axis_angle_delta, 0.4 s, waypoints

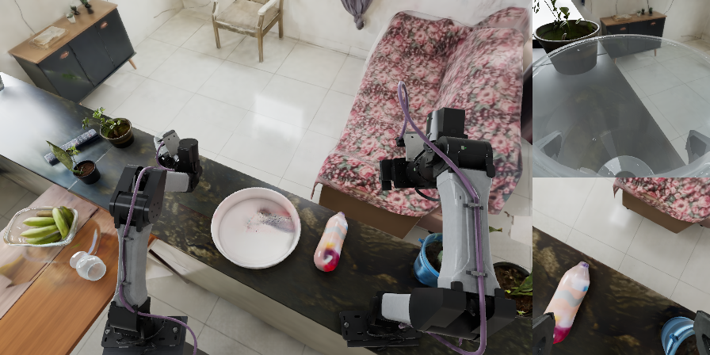R 278 -351 297, 44 0 -90, 0 -100 0, 90. L 585 319 74, 75 61 -25, 63 -78 1, 80. Camera -136 -26 914, 57 0 -82, -2 -100 -2

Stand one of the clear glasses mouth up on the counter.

right position: -0.1 0.5 -0.6; rotation: 0.23 0.66 -0.71 2.1
left position: -0.1 0.0 -0.3; rotation: -0.25 0.92 0.30 1.3; gripper: 9.0
